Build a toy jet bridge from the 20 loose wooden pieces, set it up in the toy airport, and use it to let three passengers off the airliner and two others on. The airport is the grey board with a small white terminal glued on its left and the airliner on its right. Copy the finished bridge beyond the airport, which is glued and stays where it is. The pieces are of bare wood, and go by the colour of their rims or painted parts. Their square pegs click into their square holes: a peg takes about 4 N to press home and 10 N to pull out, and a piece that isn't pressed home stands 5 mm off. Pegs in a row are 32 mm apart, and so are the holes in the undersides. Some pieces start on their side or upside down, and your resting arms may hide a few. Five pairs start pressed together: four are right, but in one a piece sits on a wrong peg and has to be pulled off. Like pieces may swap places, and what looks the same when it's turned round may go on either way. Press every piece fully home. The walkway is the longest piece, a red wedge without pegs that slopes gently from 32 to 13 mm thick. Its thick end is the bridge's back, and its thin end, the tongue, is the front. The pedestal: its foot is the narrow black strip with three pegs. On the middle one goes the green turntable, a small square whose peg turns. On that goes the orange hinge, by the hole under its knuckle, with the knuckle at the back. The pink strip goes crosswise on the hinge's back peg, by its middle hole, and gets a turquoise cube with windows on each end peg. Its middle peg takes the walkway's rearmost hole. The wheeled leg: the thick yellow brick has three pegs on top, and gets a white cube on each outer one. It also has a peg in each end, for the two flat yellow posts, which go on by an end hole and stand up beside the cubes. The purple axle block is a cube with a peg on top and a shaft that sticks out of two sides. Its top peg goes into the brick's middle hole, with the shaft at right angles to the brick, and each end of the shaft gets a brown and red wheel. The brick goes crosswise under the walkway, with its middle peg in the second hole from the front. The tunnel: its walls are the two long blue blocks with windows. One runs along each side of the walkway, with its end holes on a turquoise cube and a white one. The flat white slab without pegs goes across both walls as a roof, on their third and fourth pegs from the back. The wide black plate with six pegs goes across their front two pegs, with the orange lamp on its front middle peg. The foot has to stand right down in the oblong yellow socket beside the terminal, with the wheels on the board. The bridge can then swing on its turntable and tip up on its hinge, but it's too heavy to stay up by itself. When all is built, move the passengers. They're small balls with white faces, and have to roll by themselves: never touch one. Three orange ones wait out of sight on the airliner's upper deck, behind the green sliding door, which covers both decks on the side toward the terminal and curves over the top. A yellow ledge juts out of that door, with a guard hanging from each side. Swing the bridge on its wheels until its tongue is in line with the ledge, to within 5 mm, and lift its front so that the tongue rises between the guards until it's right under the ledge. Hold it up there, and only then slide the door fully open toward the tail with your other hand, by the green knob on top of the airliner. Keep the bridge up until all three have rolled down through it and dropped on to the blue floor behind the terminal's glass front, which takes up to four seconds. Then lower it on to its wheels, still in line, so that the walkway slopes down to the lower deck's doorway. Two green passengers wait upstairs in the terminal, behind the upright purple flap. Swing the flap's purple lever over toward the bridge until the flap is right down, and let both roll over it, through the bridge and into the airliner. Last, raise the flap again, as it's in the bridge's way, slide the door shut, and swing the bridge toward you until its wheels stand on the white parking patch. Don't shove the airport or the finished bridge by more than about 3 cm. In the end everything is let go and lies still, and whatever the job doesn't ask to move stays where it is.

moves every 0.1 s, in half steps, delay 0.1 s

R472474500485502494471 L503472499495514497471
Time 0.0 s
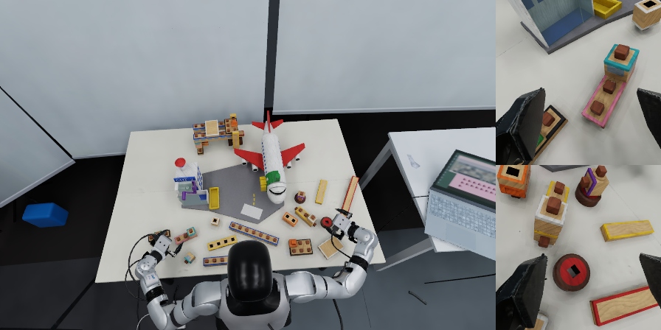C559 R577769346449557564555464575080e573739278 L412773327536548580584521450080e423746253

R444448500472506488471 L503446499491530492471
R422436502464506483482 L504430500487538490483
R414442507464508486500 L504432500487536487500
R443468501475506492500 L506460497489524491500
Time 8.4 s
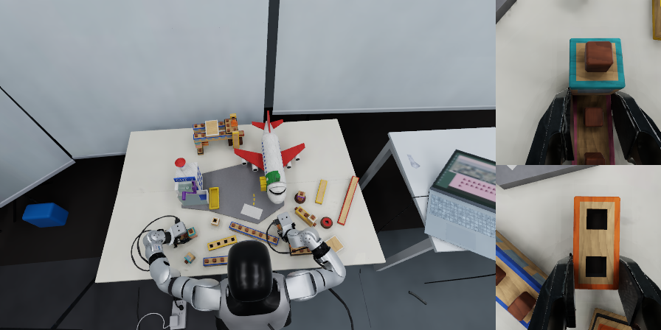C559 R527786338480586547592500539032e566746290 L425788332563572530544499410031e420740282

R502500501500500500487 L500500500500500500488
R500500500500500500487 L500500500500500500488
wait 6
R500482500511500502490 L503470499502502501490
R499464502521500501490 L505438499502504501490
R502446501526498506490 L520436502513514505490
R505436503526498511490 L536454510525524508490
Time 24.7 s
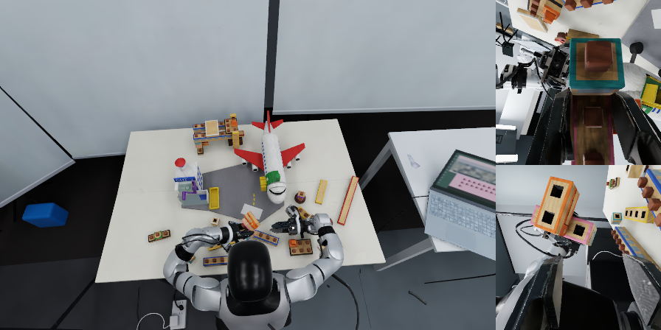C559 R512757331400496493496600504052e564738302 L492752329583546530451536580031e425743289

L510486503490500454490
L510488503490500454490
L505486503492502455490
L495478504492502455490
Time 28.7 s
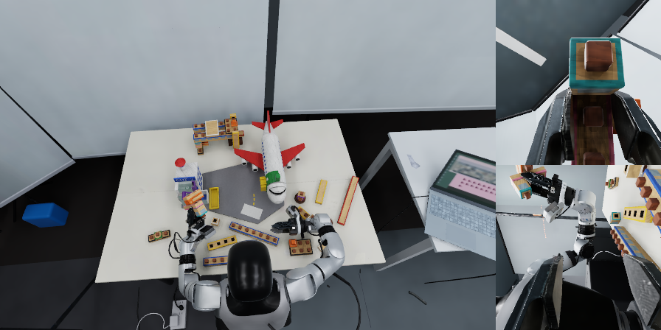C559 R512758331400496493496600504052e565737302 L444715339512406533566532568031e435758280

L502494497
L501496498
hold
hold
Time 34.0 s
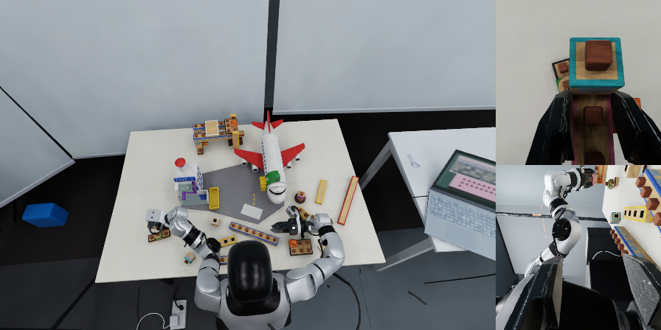C559 R512758331400496493496600504052e565737302 L394767338432573502501499600031e453746307

L500486507499504506490
L500488507499504506490
L500492504
L501494503
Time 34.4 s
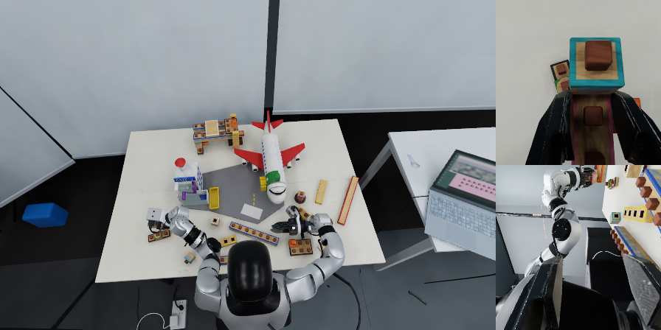C559 R512758331400496493496600504052e565737302 L394766339431572502503499600031e453746307

L499498502
hold
hold
R497492501515500495500 L487496487500486500490
R496484500527502486500 L472492472500470500490
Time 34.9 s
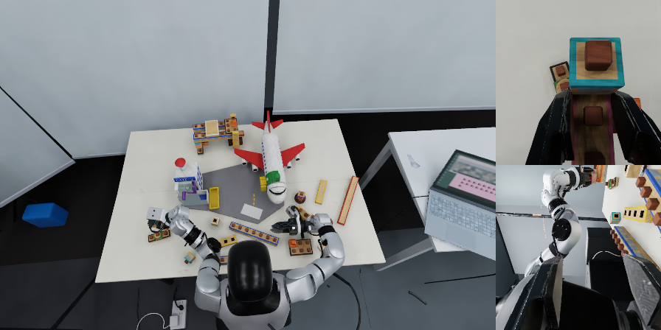C559 R512758331400497493497600505052e565736302 L394765339430571502503499600031e453746307

R492474502537502485500 L462490461500460500490
R487470502540500484500 L458494457500456500490
R475472506541500485500 L464506462498462499490
R468474507541500485500 L470518468498466499490
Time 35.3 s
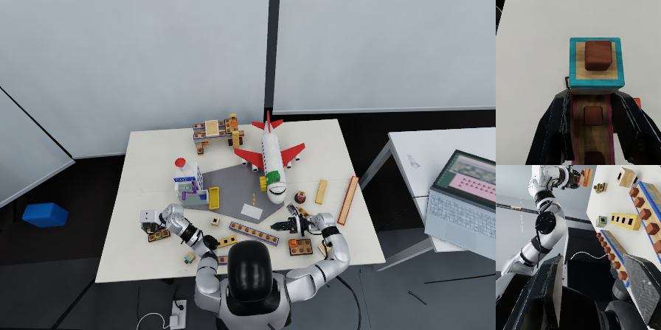C559 R512755331401510494509597524052e568734299 L387763334430571488482499598031e450743308

R446476512541500485500 L483526481498480499490e497490505
R433478516540502484500 L492528490501490498490e505496503
R420480518536502486500e472534520 L499520495
R414482519534500490500e462540529 L500512496
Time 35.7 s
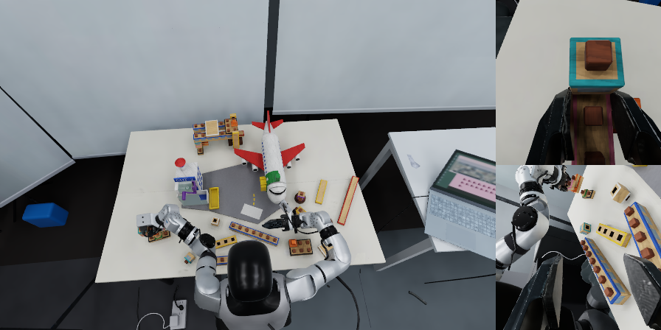C559 R503753333403523498519587546052e568733300 L384766331432571480471499596031e449741309

R428486515527500490500 L501506498
R433490519526502488500 L501504498
R427494517524502491500 L501504498
R417496514524500491500 L499504497
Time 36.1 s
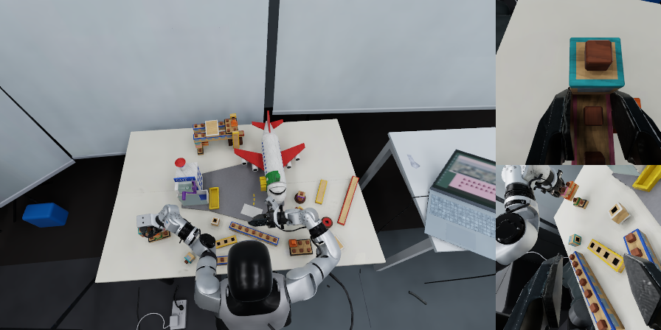C559 R490752337405530502525576560052e561738305 L384767331433571480471499596031e449741309

R419500515523500488500e437526535
R418504517524502486500e431524534
R422504519524502486500 Le506494506
R427506529529504487500 Le508492507
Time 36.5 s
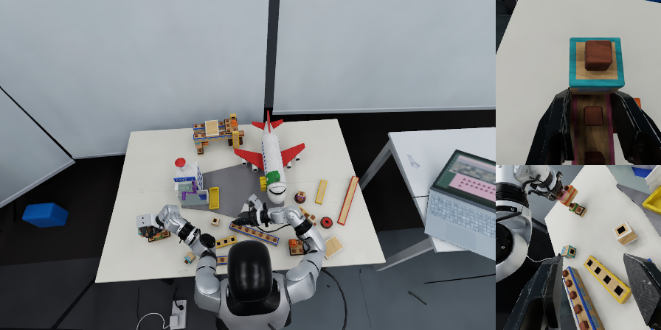C559 R475751339406535506529565570052e550742311 L384767330433571480471499596031e449741309

R421510523530502485500
R431512518526502488500
R433514519528504484500 L501498503
R436514518531504483500 L501498503
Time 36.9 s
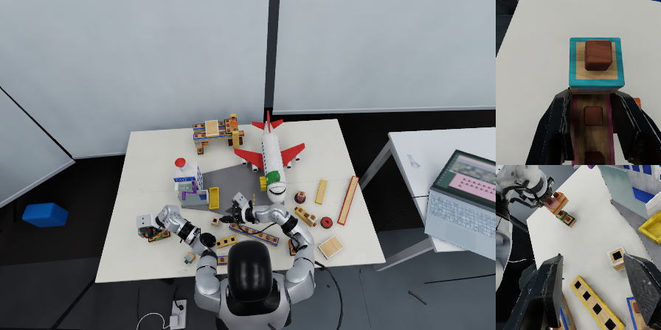C559 R463752343410541513534551579052e540741316 L384768330433571479470500596031e450741310

R450510514526502488500
R461518512529502487500
R468520511531500486500
R471514506528500489500
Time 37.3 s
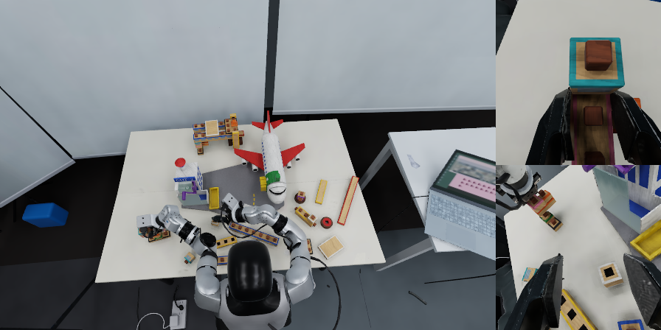C559 R455755345414546521539535585052e534740317 L384768330433571480471499596031e450741310

R480514502528500489500
R486516501525500489500
R485512498527498490500
R487506495519498495500
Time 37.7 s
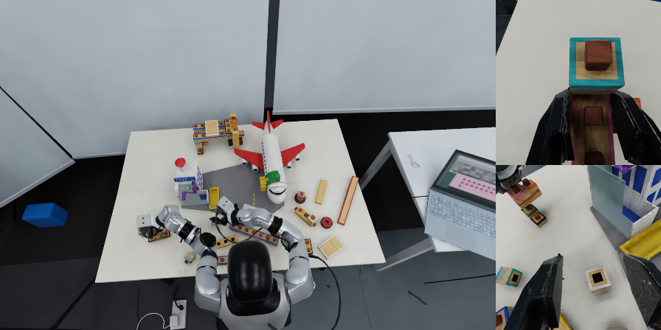C559 R453759347418550528542519588052e531740317 L384768330433571480471499596031e450740310

R487502495519498495500
R489504496519498495500
R489510496521498492500
R487508495523498493500
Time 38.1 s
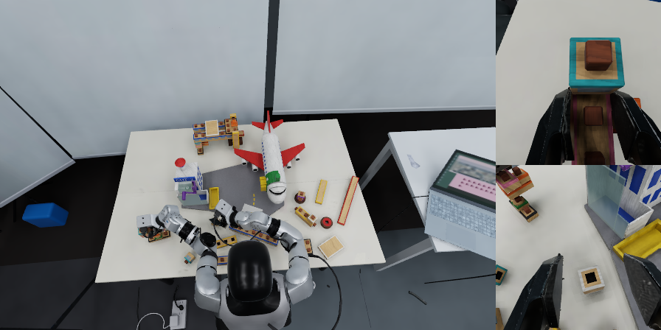C559 R452762347420551533543509590052e530741317 L384768330433571480471499596031e450740310

R488504493516496496500
R490498494510496499500
R491494492
R490492494
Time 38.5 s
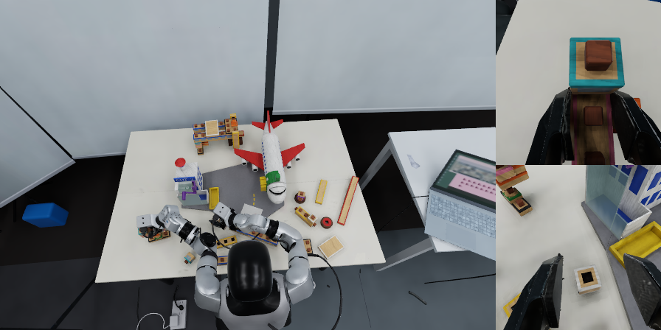C559 R452764347422551536543501591052e530741317 L384768330433571480471499596031e450740310

R490492494
R491492495
R491492495
R495494497
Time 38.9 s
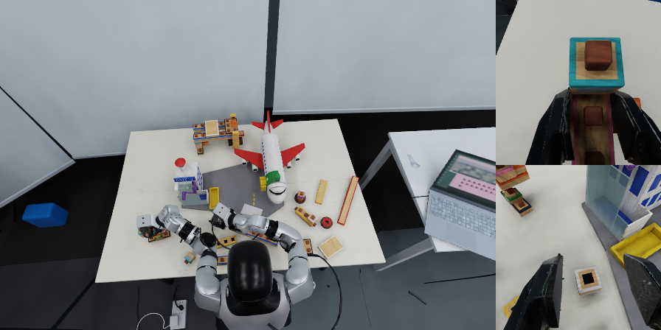C559 R451763347422551536542500591052e530741317 L384768330433571480471499596031e450740310

R498496499
R498496499
hold
hold
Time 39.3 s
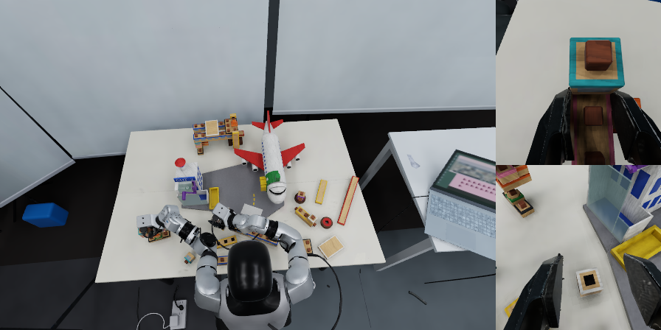C559 R451763347421550536542499591052e529741317 L384768330433571480471499596031e450740310

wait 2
L503500499500502500490
L503504499
L500508500
L498510499
L498510499
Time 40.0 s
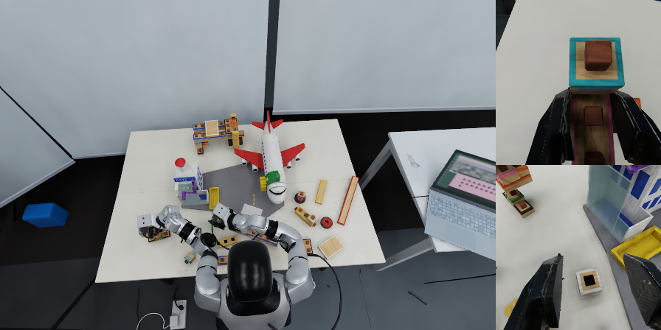C559 R451763347421550536542499591052e529741317 L385768330433571481471499596031e451741310

L499510497
L501510498
L501512498
L500514500
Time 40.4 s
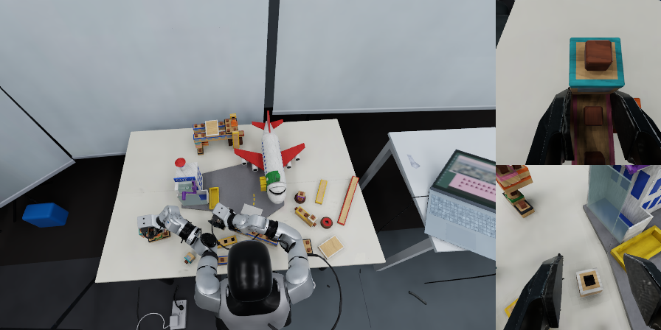C559 R451763347421550536542499591052e529741317 L385769330432571481471499596031e450741310

L500512500
L500510500
L501506498
L501506498
